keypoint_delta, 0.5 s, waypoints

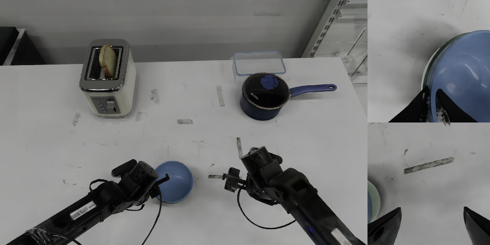R 160 743 224, -18 94 30, 93 25 -25, 66. L -104 799 236, 22 90 38, 87 -36 34, 8. Camera 870, -1 86 51, 100 1 0

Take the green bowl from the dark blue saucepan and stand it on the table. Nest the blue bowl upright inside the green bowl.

R500500500500500500500500500 L474454494545480517455518482
